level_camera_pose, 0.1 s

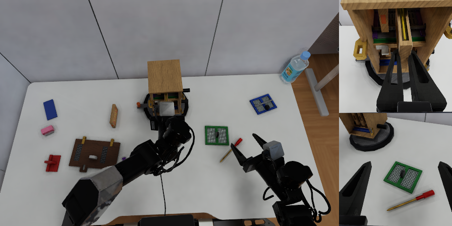R 236 701 224, -43 26 86, 90 10 42, 83. L -14 699 347, -3 35 94, 100 0 3, 12. Camera 879, -1 91 42, 100 1 0
R559675306457526586590510542083 L497675337497535594600500503012

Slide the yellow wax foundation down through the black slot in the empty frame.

L496674338497534594600500503000
